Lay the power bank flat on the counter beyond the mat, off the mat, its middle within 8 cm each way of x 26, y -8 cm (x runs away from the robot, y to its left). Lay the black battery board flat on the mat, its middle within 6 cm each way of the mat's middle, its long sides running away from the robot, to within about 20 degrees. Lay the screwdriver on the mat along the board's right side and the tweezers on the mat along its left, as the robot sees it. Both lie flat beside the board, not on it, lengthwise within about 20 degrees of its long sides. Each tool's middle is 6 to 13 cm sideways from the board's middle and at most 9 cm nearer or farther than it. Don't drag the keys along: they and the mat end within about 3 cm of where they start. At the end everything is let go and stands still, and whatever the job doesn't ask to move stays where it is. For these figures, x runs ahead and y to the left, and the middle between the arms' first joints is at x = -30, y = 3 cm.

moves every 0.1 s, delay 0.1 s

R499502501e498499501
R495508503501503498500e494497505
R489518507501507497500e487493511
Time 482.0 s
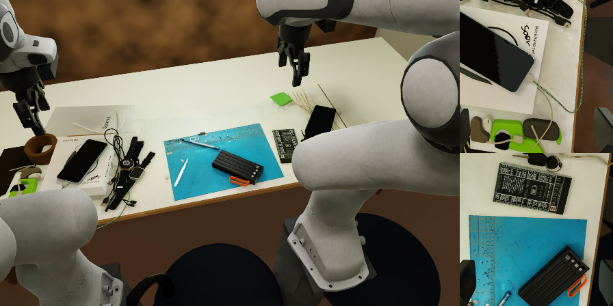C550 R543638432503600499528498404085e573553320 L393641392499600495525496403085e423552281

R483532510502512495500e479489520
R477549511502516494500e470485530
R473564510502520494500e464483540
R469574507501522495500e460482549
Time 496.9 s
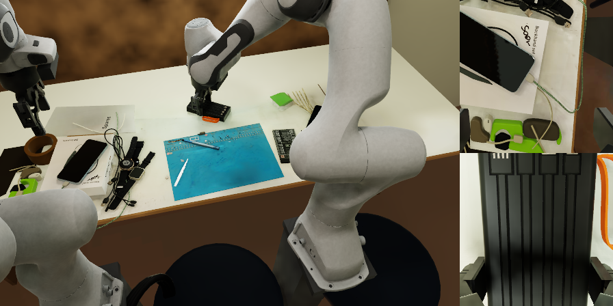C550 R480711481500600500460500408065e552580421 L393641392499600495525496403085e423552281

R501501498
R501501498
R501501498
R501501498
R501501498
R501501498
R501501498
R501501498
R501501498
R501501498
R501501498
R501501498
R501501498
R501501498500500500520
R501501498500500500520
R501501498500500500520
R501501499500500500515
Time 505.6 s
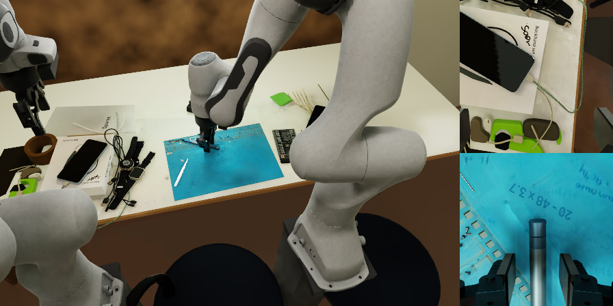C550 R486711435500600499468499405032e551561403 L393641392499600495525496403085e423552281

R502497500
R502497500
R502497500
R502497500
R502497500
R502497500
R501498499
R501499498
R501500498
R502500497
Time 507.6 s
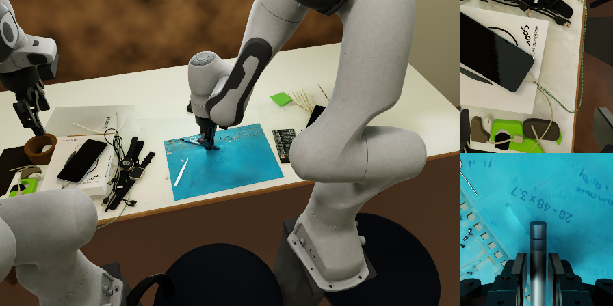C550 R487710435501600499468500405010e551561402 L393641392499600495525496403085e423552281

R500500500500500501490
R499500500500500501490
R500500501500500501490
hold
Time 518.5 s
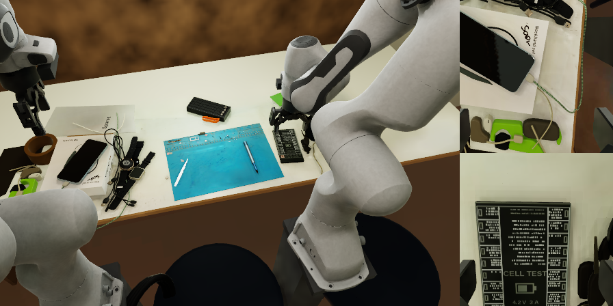C550 R556703446504600501600496509084e590554382 L393641392499600495525496403085e423552281

R489503508500499504500
R489502508500499504500
R490502508500499503500
R491502507499500503500
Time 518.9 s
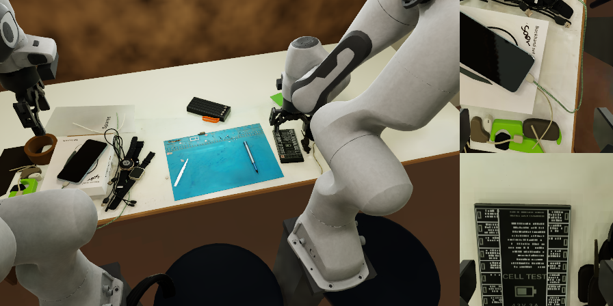C550 R556704446503600501600497509084e591554383 L393641392499600495525496403085e423552281

R491502506499500503500
R493502504
R496502501
R499502500
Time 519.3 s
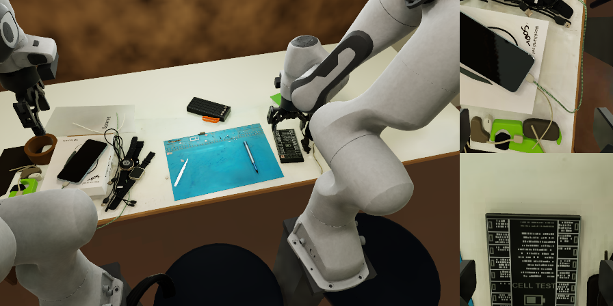C550 R553704448500600501600500509084e594556384 L393641392499600495525496403085e423552281

hold
hold
hold
hold
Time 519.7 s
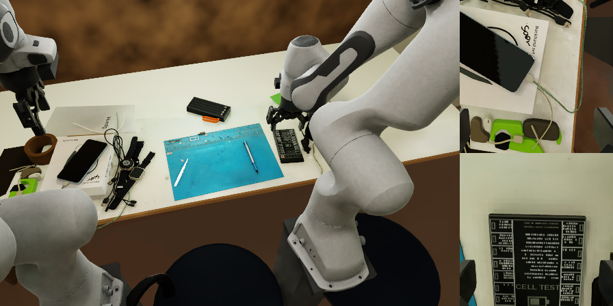C550 R553705448499600500600501509084e596557385 L393641392499600495525496403085e423552281

hold
R502499500
R502499500
R502499500
R502499500
R502499500
R502499500
R502499500
R502499500
R502499500
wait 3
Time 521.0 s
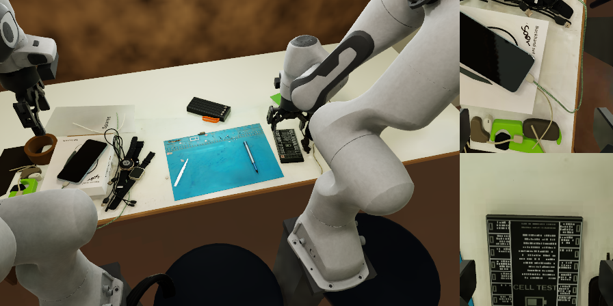C550 R554705448500600500600500509084e595557385 L393641392499600495525496403085e423552281

hold
R499500498
R499500498
R497507501
R496512504
R496514505
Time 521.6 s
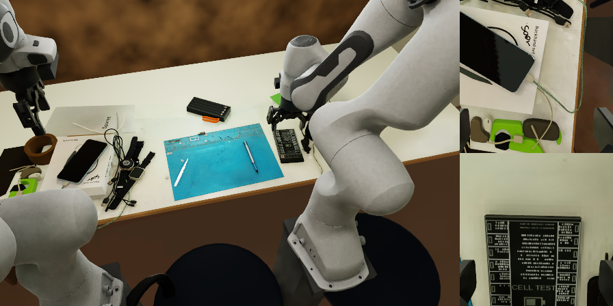C550 R554705448501600500600499509084e594557385 L393641392499600495525496403085e423552281

R495515507
R495514507500500503500
R494515506500501504500
R493515505499501505500
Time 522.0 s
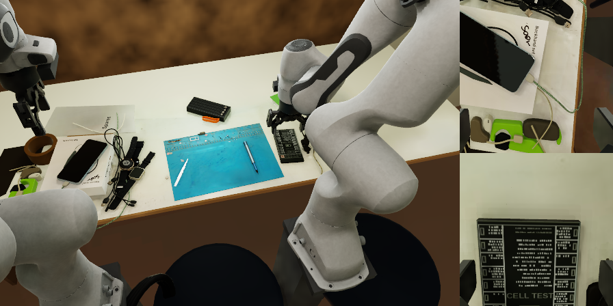C550 R554708448505600501599495509084e593558389 L393641392499600495525496403085e423552281

R492516504499501506500
R492517504499500506500
R492516503499500506500
R492514503498501506500
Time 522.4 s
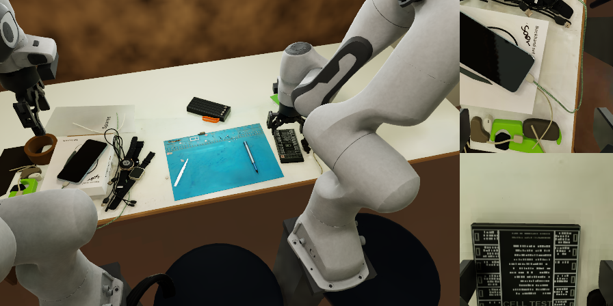C550 R555710449505600502599495509084e594559391 L393641392499600495525496403085e423552281

R491511503498501506500
R492509504499501506500
R492508503499500505500
R493508503499500505500
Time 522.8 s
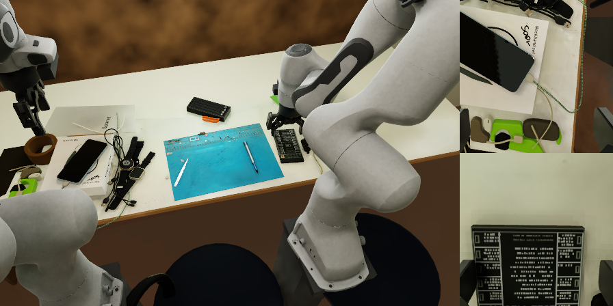C550 R554711449504600501600496509084e595560392 L393641392499600495525496403085e423552281

R493508502499500505500
R493507501499500504500
R495505500499500503500
R497502500
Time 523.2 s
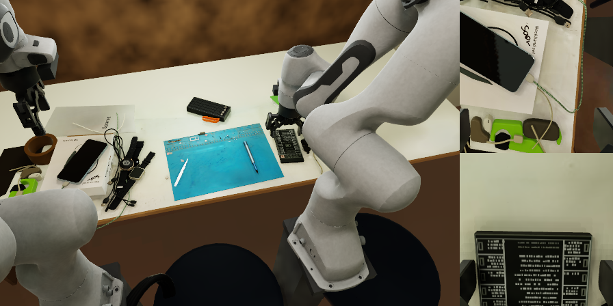C550 R553713449501600501600499509084e598562394 L393641392499600495525496403085e423552281

hold
R501498501
R503497500
R503497500
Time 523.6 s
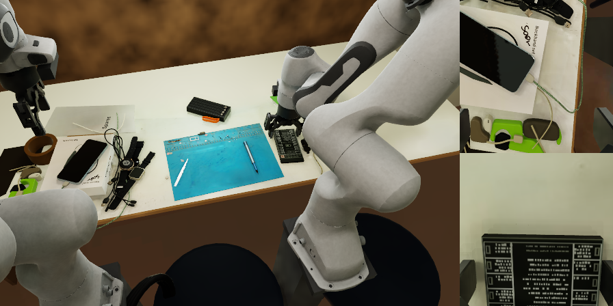C550 R552714449499600500600501508084e599564395 L393641392499600495525496403085e423552281

R503497500
R503497500
R503497500
R503497500
R503497500
R503498499
R502498499
R501499498
R501500497
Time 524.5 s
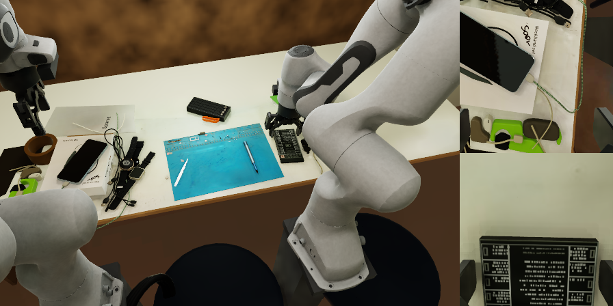C550 R553713450500600501600500509084e599563394 L393641392499600495525496403085e423552281

R500500496
R500501496
R500501496
R500501497
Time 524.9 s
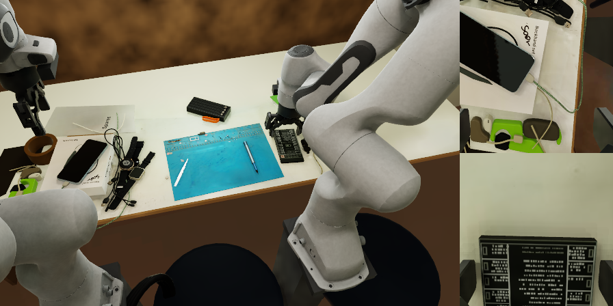C550 R553713450500600501600500509084e598563394 L393641392499600495525496403085e423552281

hold
hold
hold
hold
R501500500500501500460
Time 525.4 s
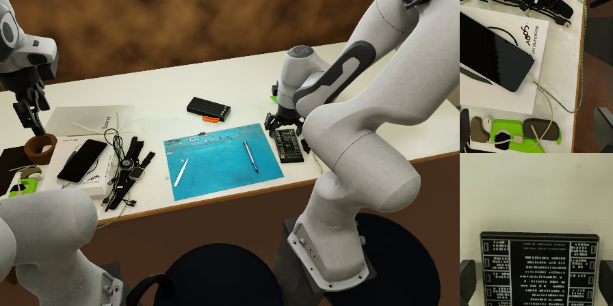C550 R552713449500600500600500509084e598563394 L393641392499600495525496403085e423552281

R500500500500501500460
R500500500500501500460
R500500500500501500460
R500500500499501500460
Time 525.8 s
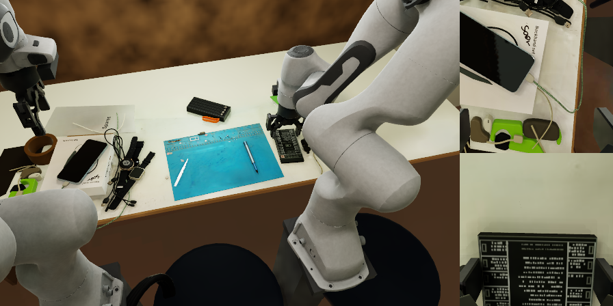C550 R553713449500600501600500509074e598563394 L393641392499600495525496403085e423552281

R500500500499501500460
hold
hold
hold
